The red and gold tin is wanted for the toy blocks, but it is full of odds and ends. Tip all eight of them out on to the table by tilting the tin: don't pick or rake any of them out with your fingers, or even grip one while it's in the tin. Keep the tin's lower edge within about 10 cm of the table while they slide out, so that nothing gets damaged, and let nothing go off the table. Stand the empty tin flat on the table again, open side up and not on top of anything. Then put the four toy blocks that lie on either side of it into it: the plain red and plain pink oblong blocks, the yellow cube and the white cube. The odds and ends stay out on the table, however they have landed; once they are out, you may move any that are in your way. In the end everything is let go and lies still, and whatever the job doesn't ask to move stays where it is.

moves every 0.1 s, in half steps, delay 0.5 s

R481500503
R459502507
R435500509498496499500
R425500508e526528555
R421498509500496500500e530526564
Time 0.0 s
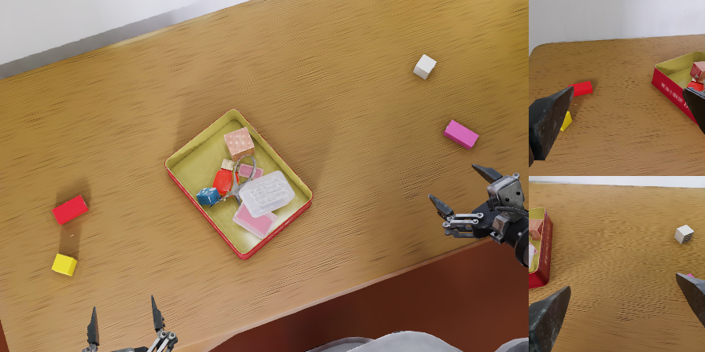C573 R574774330455559568583498556089e636709195 L444773281481529594598501520088e477717129

R418504504498494501500
R418504504498494501492
R420504505498496501492
R418504503498496501488e520530586
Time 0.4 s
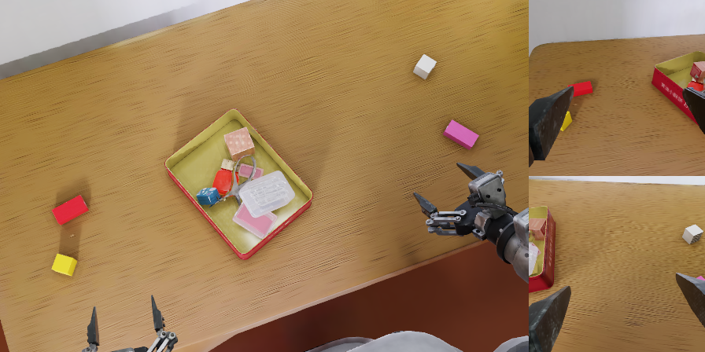C573 R565775332457560567583497556089e638714201 L444773281481529594598501520088e477717129

R419504501499496502491e523524598
R421510495499492498486
R421512493496494499490
R420508497498496501485e482552574
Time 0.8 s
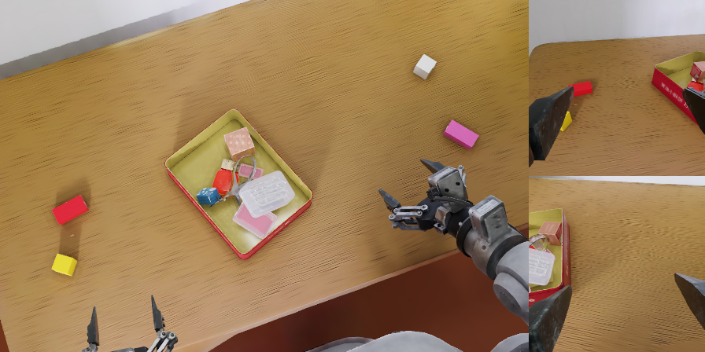C573 R551777333456562565582498558083e642721214 L444773281481529594598501520088e477717129

R422512497499496502489e479548575
R423516493500494500484
R426518490498496499488
R424518490496496501484e467542574
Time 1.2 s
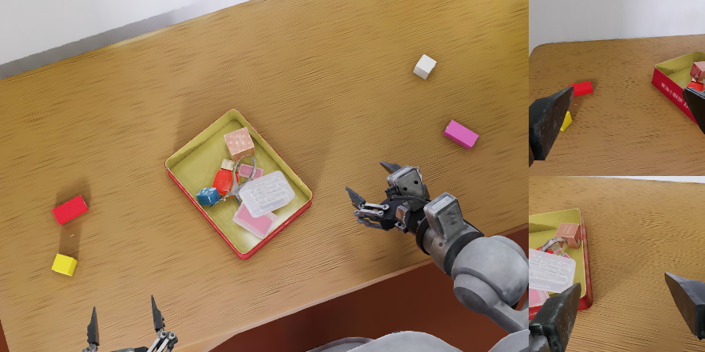C573 R536779333456564563580498559069e642730229 L444773281481529594598501520088e477717129

R425520488496496501489e470534581
R428520489501496498486
R428522484498496499490
R429524480496496501488e453534551
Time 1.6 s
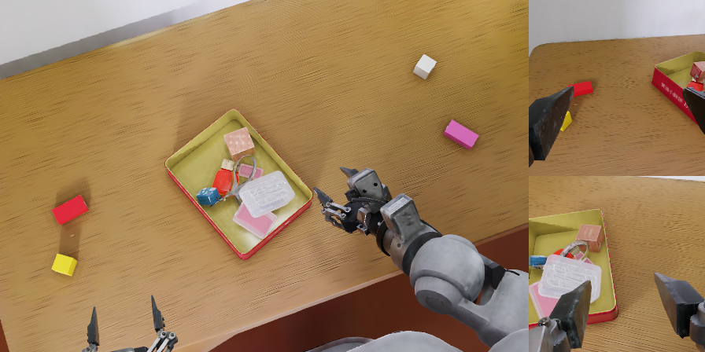C573 R522782332455565561580498561051e636740241 L444773281481529594598501520088e477717129

R430524483498496499492e451532549
R431526481498496499492
R432528477498496499495
R436530476e448528529
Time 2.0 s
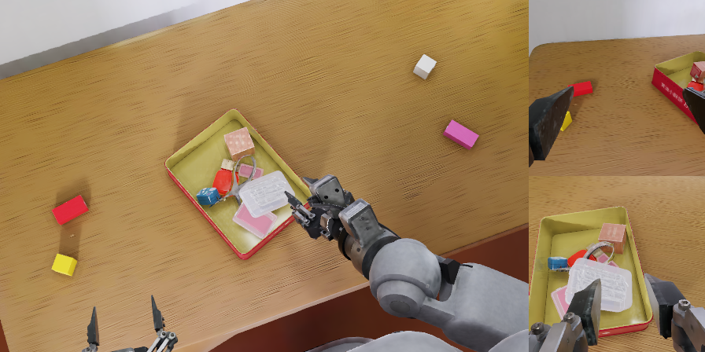C573 R508787329454566559579499562035e628749253 L444773281481529594598501520088e477717129

R438530475496498499500e452520539
R459518485
R464514488
R466518487500498500500e476504533
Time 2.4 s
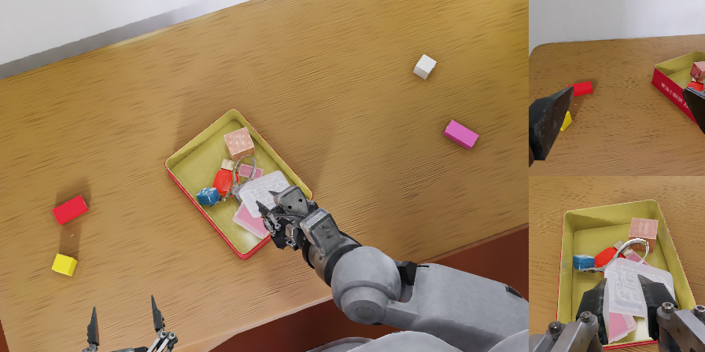C573 R495792325454567557577499563025e618755260 L444773281481529594598501520088e477717129

R465520482e478500542
R477510494
R481510493499498498500
R482510491e486494536
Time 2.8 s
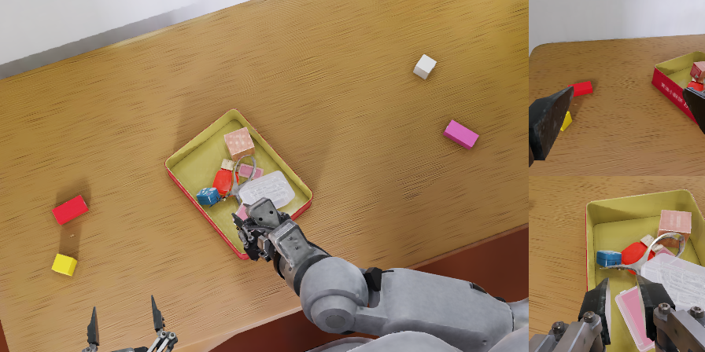C573 R486797322454568556577500564025e610759265 L444773281481529594598501520088e477717129

R483508493e491488547
R488504499
R488506497
R489508495e490490535
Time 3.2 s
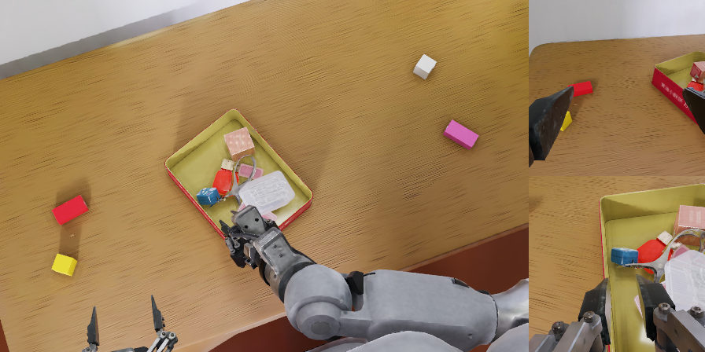C573 R481800319453569555576500565025e606759270 L444773281481529594598501520088e477717129

R487506494e492486543
R492502500
R496502499
Re501494511
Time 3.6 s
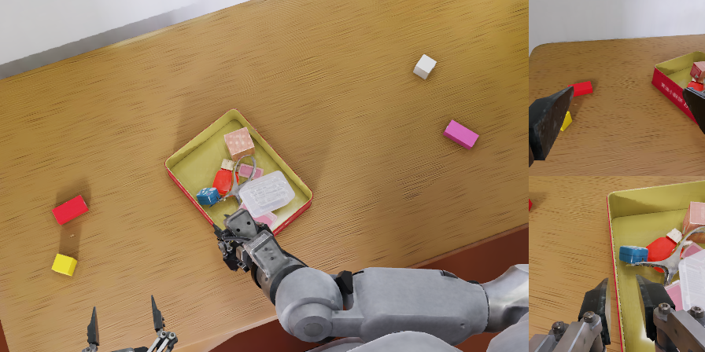C573 R479801318453570555576500565025e604758276 L444773281481529594598501520088e477717129

Re501494511
hold
hold
hold
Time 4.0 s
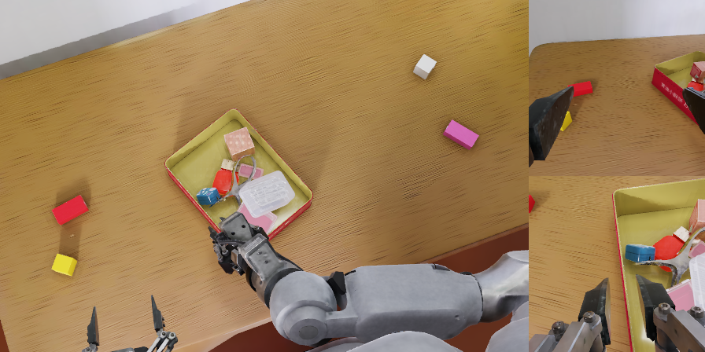C573 R477802317453570555576500565025e602757280 L444773281481529594598501520088e477717129

R494518507
R486536513500498500500
R484546514e488494522
R488542513e487494523
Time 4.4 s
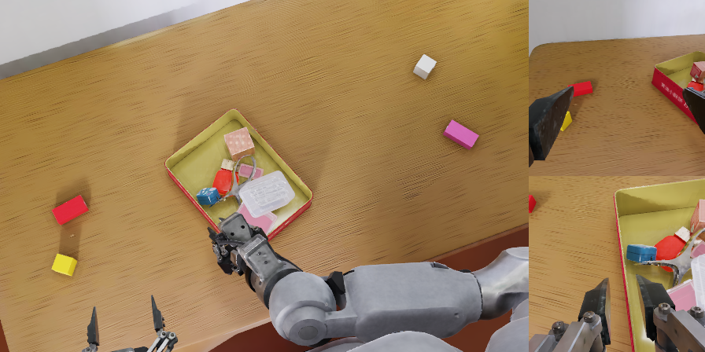C573 R477802317453569555576500565025e602757281 L444773281481529594598501520088e477717129

R489536511
R490526508
R492520506
R493516504
R493516504
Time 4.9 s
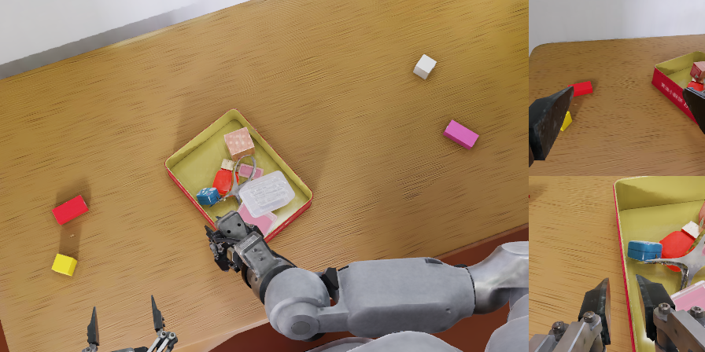C573 R474810320453569554576500565025e601756283 L444773281481529594598501520088e477717129

R493514502e492496514
R493512502e494494515
R495510505
R495512503
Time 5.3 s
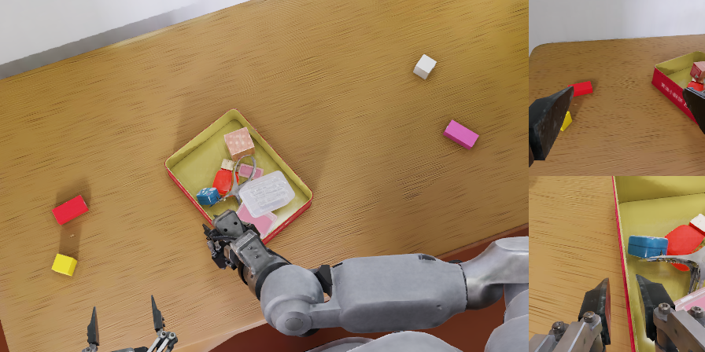C573 R473815321453570554576500565025e599756285 L444773281481529594598501520088e477717129

R494508500
R496502499500498500475
R496498499500498500475
R498498499500500500485
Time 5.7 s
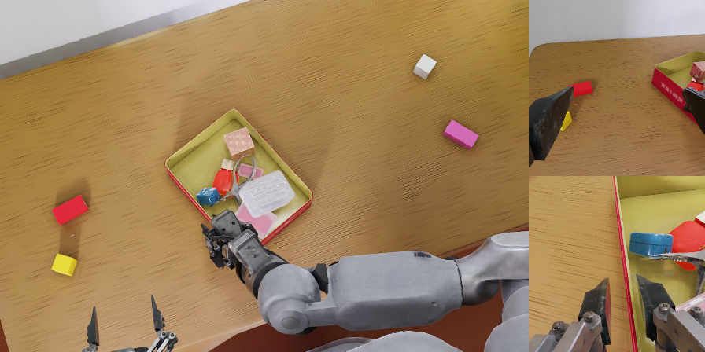C573 R472818322453570554576500565025e598756286 L444773281481529594598501520088e477717129

hold
hold
hold
hold
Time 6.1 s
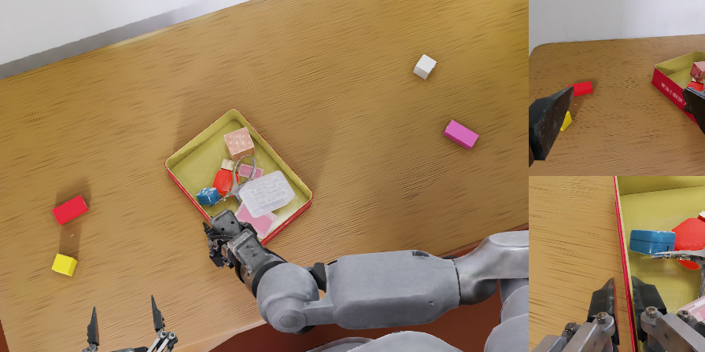C573 R472819322453570554575500566003e598756286 L444773281481529594598501520088e477717129

hold
hold
hold
R501486502494500507498
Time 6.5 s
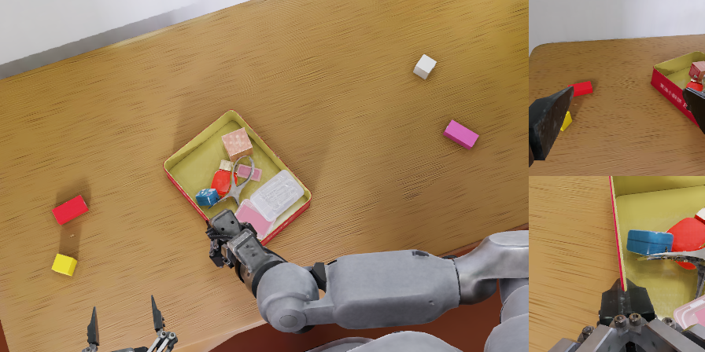C573 R472819322453570554575500566003e598756287 L444773281481529594598501520088e477717129

R503474505489500511498
R507458512485500517498
R510450515484502520498
R515440521480504526498
R517434528480506528498
R523434535480508528498
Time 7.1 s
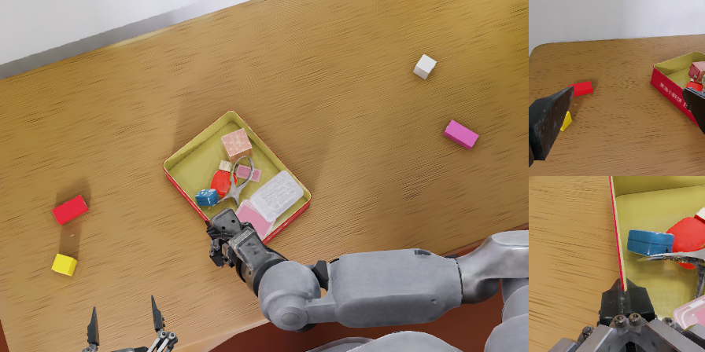C573 R472816322450570551575505566003e601754287 L444773281481529594598501520088e477717129

R524436540479508530498e561468483
R529438547479510530498e560468479
R534440551479512532498
R538446552481512532498
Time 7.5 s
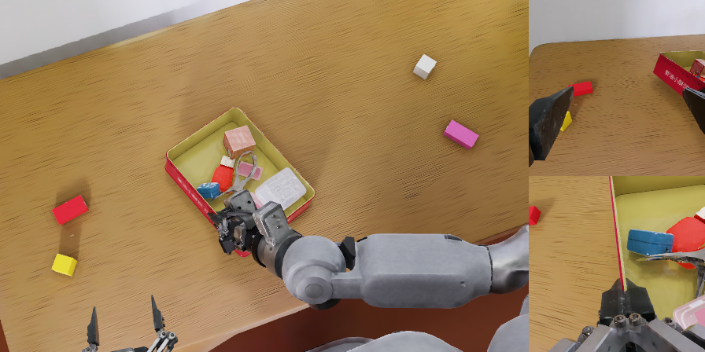C573 R474806324439568541573528562003e611749287 L444773281481529594598501520088e477717129

R541450553483512531498
R547458554484512529498
R549460555481512530498
R554464554481514530498e537474471
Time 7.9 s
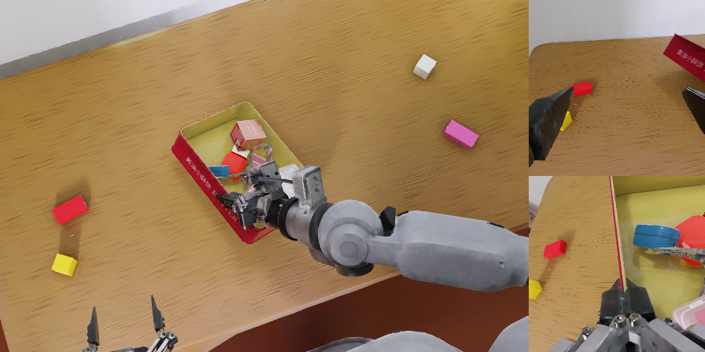C573 R479795331427560533567555550003e622742285 L444773281481529594598501520088e477717129

R556468555485514531498e531480469
R557472551485514531498
R561478550483514531498
R561478548483512531498
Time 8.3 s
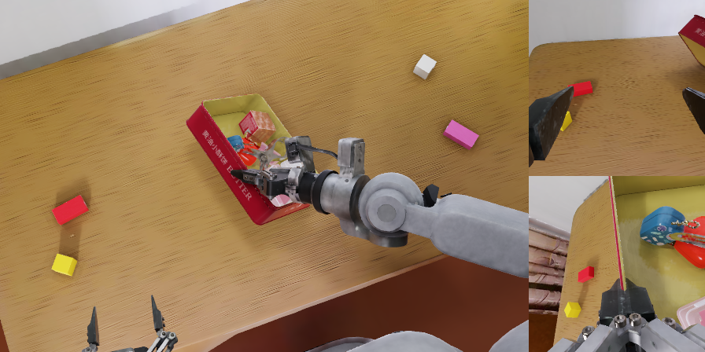C573 R486786339417546530555576535003e632735281 L444773281481529594598501520088e477717129

R561482548483512531498
R562484546483512531498e507504475
R563486544483512533498e503510474
R563484544484512535498
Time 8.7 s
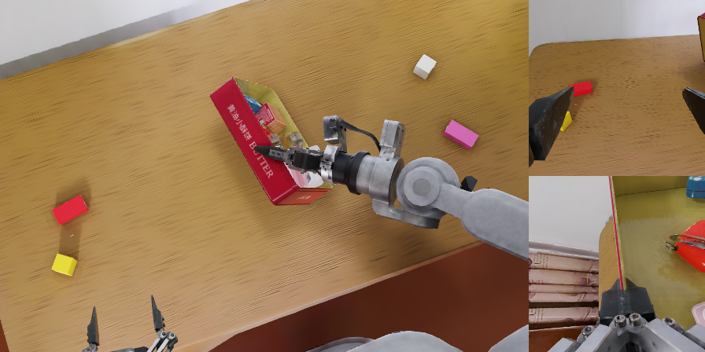C573 R497780348411530533538591519003e638730276 L444773281481529594598501520088e477717129

R564486540485512533498
R560488537483510531498
R550488530486508529498
R533490524493506519498
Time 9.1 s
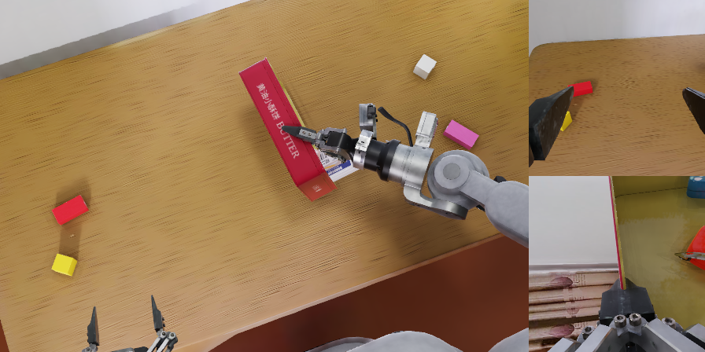C573 R508777355408513537516599504003e640729272 L444773281481529594598501520088e477717129

R526490520491506518498
R526484520489506524498
R523488515493504519498
R521490514493504519498e496500514
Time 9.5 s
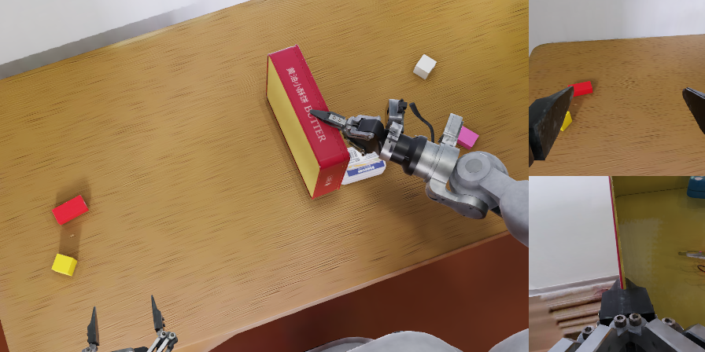C573 R519774361409497542493599492003e639732269 L444773281481529594598501520088e477717129

R519484515492504521498e495498517
R512490509493502517498
R508492508497502512498
R508492508493502517498
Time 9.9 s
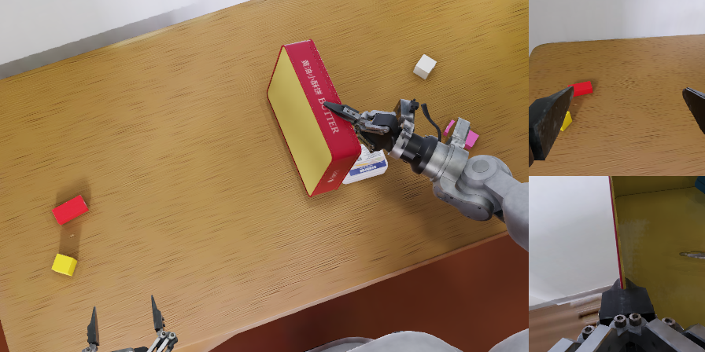C573 R524774363411489544481597485003e638734268 L444773281481529594598501520088e477717129

R511486511489502526498e486510513
R506490508488504528498e483514516
R499494504489504526498
R496496501489502524498
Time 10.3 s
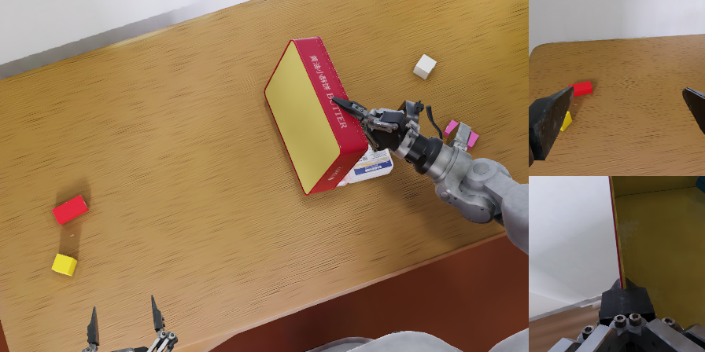C573 R527773365414482547470593481003e637735269 L444773281481529594598501520088e477717129

R496494501492502521498
R499494504497502512498
Re499496512
R503498503e503492513
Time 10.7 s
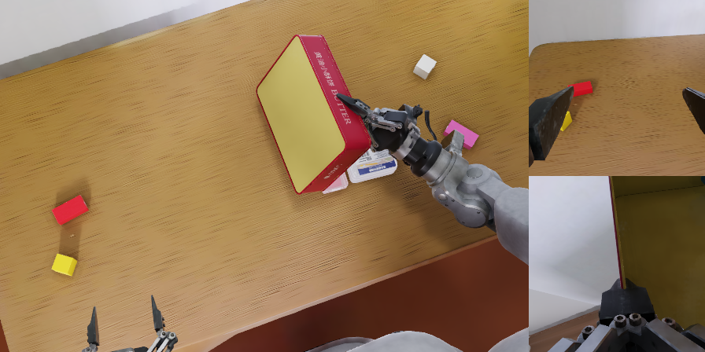C573 R528771366419470551453584474003e634738270 L444773281481529594598501520088e477717129

hold
R503498503
R503496505
R503496505
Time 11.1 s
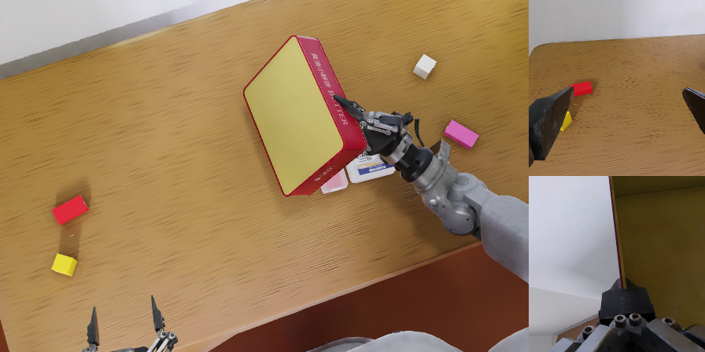C573 R527771366422465552445578471003e631741270 L444773281481529594598501520088e477717129

hold
hold
hold
R488490497505500491498
R475482493508498479498
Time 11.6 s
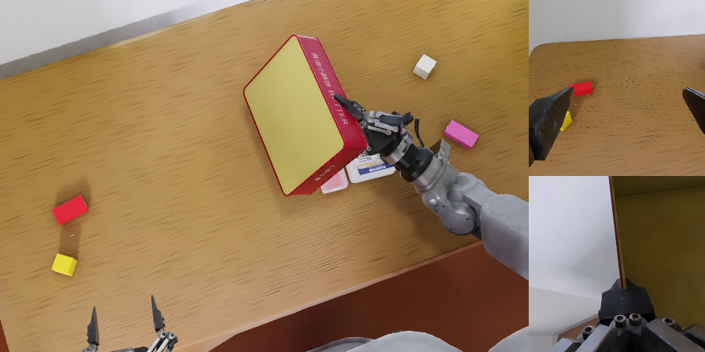C573 R527771366422465552445579471003e632740271 L444773281481529594598501520088e477717129

R461468485512496470498
R455462483515496467498
R448458477515494467498
R447462475515494467498
R445464474517494467498
R443470474517494467498
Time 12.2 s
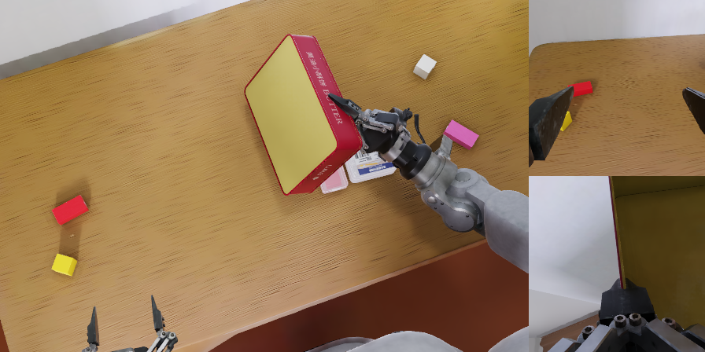C573 R523769365418474551458587475003e635735272 L444773281481529594598501520088e477717129

R441478471517494467498
R440484471517496467498
R438492469517496467498
R437496466517496467498
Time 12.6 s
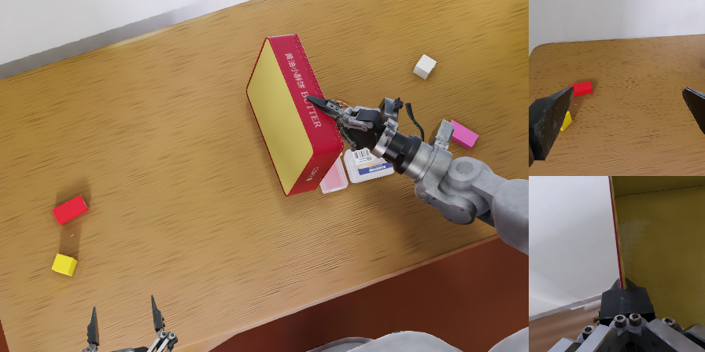C573 R512764361412492546483597485003e640727275 L444773281481529594598501520088e477717129

R438504469517496467498e481526509
R435506466517496469498e472538511
R438510470515498469498
R436514468515496469498
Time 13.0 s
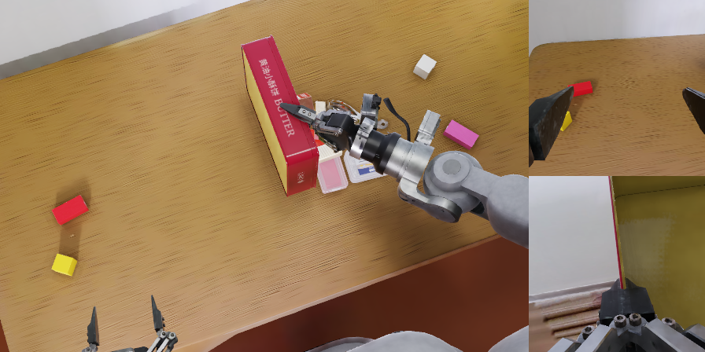C573 R501763356411510544510599497003e641724278 L444773281481529594598501520088e477717129

R436520468517496469498
R438528470517498469498
R440534471515498469498
R440536471512498470498e423556523
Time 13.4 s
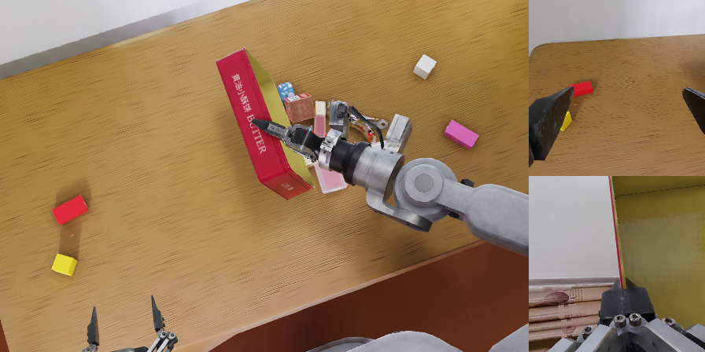C573 R490768351416529545537593509003e636729281 L444773281481529594598501520088e477717129

R443538474512498470498e418556519
R445546474513498468498
R450552478511498468498
R450554478511498468498
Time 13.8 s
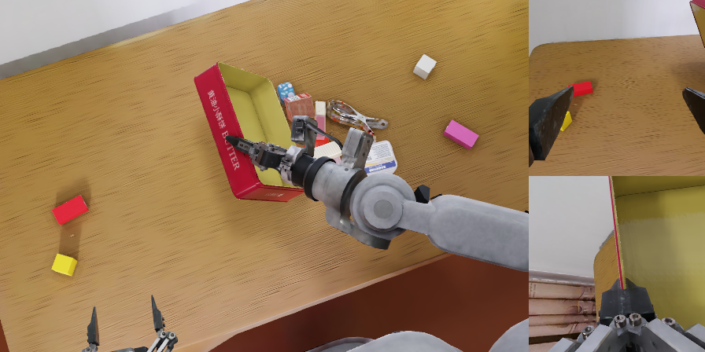C573 R480776346425544549559578520003e624738287 L444773281481529594598501520088e477717129

R455556483513498466498
R457558482511498466498
R462560486511498466498e407532499
R464562486513498466498e407530491
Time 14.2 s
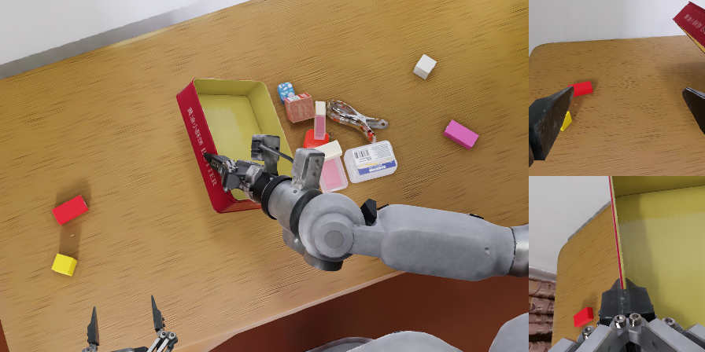C573 R470786342437556554576560526003e608747291 L444773281481529594598501520088e477717129

R471566486511500466498
R477558487508500469498
R483538495508500477498
R490532497507500483498
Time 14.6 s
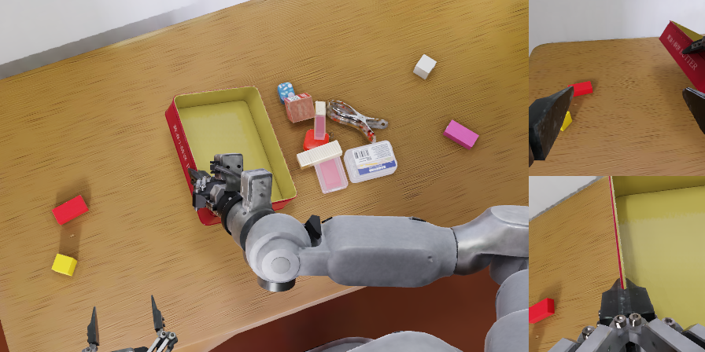C573 R463798340452565559588535532003e590753294 L444773281481529594598501520088e477717129

R494530498506500485498
R494526498506500487498
R494520498505500491498
R496516499502500492498e483508487
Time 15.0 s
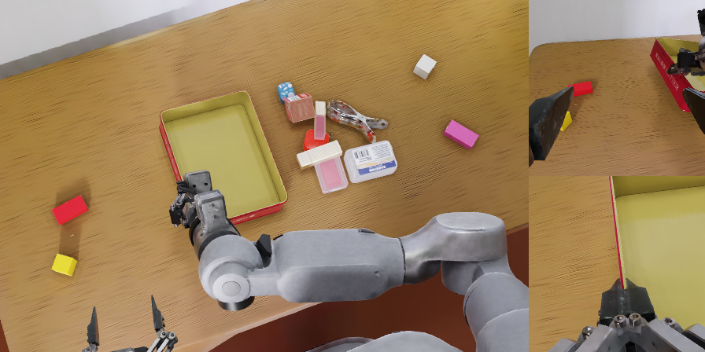C573 R459809338467569564593514533003e575757293 L444773281481529594598501520088e477717129

R498514499502500492498e485508488
R501510498
R502510501
R500512500
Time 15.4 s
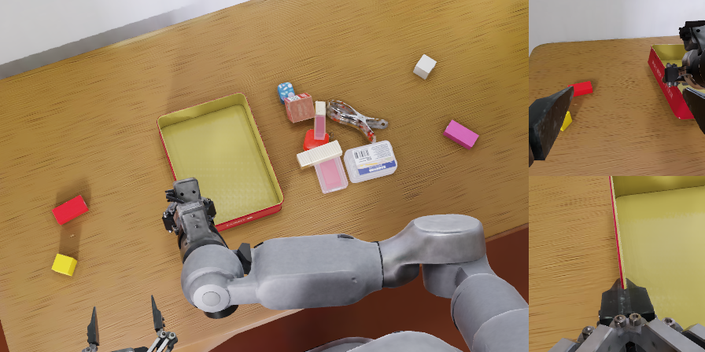C573 R458815338473570566594505534003e569758292 L444773281481529594598501520088e477717129

R501514498501500498498
R499508496
R499504496
R501502496
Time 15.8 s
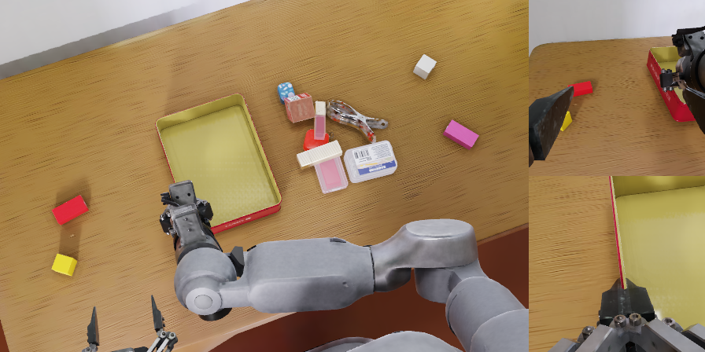C573 R458817338475570567594501534003e567758291 L444773281481529594598501520088e477717129

R501502496
R501502496
R501502496
R501502496
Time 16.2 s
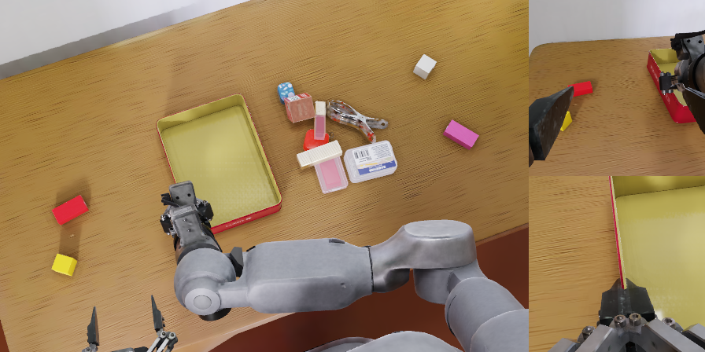C573 R458818338475570567594501534003e566759291 L444773281481529594598501520088e477717129

R501502498
hold
hold
R501502498500500500518
R501502498500500500518
R500502500501500498514
R499500502500500500505
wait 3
R501478496
